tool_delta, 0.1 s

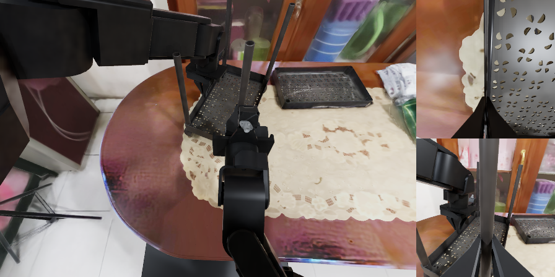R 64 297 237, 8 3 100, 100 -5 -7, 12. L -12 433 412, -7 99 -14, 91 0 -42, 2. Base. Camera 487, -1 87 50, 100 1 0

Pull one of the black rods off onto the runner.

R497505500491499499488 L501499497500499501498 B500500500
